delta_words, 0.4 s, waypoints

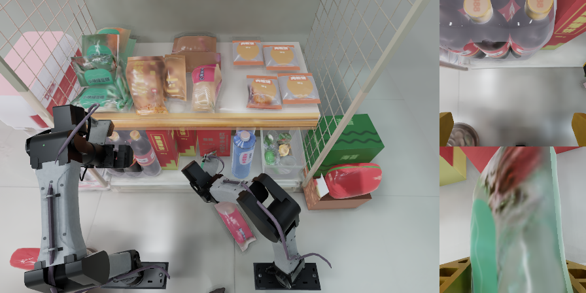R -62 892 451, -6 75 66, 97 20 -15, 52. L -326 617 374, 2 90 45, 100 -2 -1, 94. Camera 1048, -1 83 55, 100 1 0

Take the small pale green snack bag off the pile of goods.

R right 2 down 10 away 5 tipaway 1 cw 1 tipright 2 close 1 L tipaway 0 open 1
